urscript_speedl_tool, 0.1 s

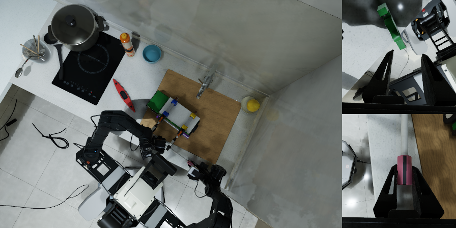R 120 1402 -55, -55 62 56, 57 -20 79, 18. L -129 1390 24, -8 99 -15, 22 -13 -97, 36. Camera 1458, 1 99 16, 100 -1 0

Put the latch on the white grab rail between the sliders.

speedl(in_tool([0.000, 0.000, 0.000, 0.00, 0.00, 0.00]), a=5) # right
rq_move(255) # right
speedl(in_tool([-0.003, -0.013, 0.016, 0.12, -0.02, -0.67]), a=5) # left
rq_move(158) # left
